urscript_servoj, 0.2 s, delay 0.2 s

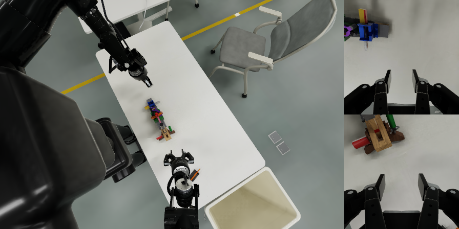R joints 59 -41 -24 85 63 -5 -9, 291 -173 107, 15 46 -87, 92 -38 -4, 54. L joints -94 24 47 -99 22 6 30, 328 237 143, 22 2 -97, -14 99 -1, 42. Camera 280 -142 846, 11 21 -97, 89 -46 0
servoj([1.0323, -0.7228, -0.4258, 1.4830, 1.1031, -0.0849, -0.1517]) # right
rq_move(97) # right
servoj([-1.6490, 0.4142, 0.8141, -1.7209, 0.3835, 0.1083, 0.5262]) # left
rq_move(133) # left

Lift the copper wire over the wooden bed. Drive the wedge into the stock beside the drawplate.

servoj([1.0387, -0.7866, -0.4082, 1.5242, 1.2269, -0.2051, -0.0751]) # right
rq_move(95) # right
servoj([-1.6267, 0.4519, 0.9619, -1.7533, 0.4266, 0.3622, 0.4831]) # left
rq_move(131) # left
